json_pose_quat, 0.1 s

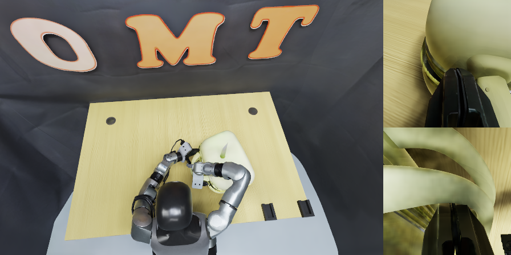R 284 -92 90, 27 -1 -96, 19 98 4, 0. L 387 -95 108, 39 -88 -28, -91 -41 2, 0. Camera -84 -29 1156, 50 -3 -86, -5 -100 1
{"right": {"position": [0.284, -0.092, 0.090], "rotation": [0.135, 0.095, 0.986, 0.006], "gripper": 0.000}, "left": {"position": [0.387, -0.095, 0.108], "rotation": [0.333, 0.675, -0.429, 0.499], "gripper": 0.000}}

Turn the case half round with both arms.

{"right": {"position": [0.279, -0.095, 0.084], "rotation": [0.125, 0.077, 0.989, -0.004]}, "left": {"position": [0.389, -0.105, 0.118], "rotation": [0.344, 0.674, -0.429, 0.493]}}
